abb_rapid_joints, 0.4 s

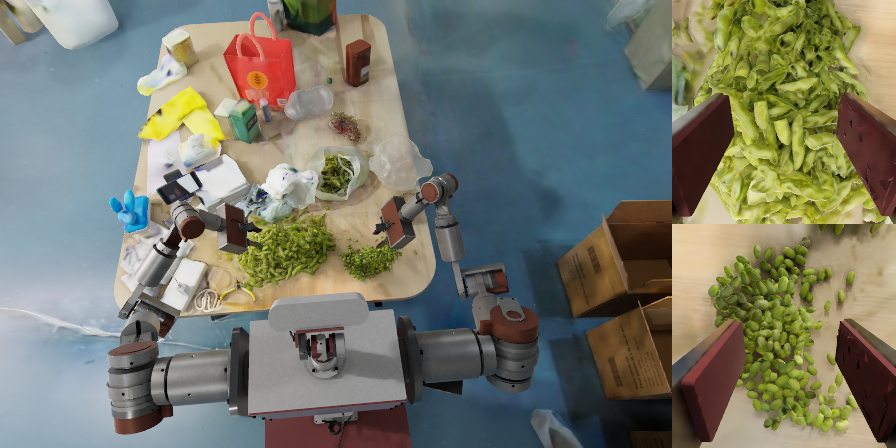R joints 138 -77 -103 -83 54 119 -65, 454 -202 133, -5 45 -89, 99 10 0, 44. L joints -119 -69 126 -111 -58 89 32, 489 212 149, 6 -58 -81, -100 -10 0, 50. Camera -122 -26 1369, 46 -2 -89, -8 -100 -2
T_ROB_R: MoveAbsJ [138.0,-77.0,-103.0,-83.0,54.5,119.2,-64.8], vmax, fine, tool0;
T_ROB_R: g_MoveTo 44.3;
T_ROB_L: MoveAbsJ [-118.6,-69.3,126.1,-110.7,-58.1,88.7,32.3], vmax, fine, tool0;
T_ROB_L: g_MoveTo 50.3;

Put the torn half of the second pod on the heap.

T_ROB_R: MoveAbsJ [135.4,-68.3,-98.1,-84.9,59.4,122.1,-69.9], vmax, fine, tool0;
T_ROB_R: g_MoveTo 50.5;
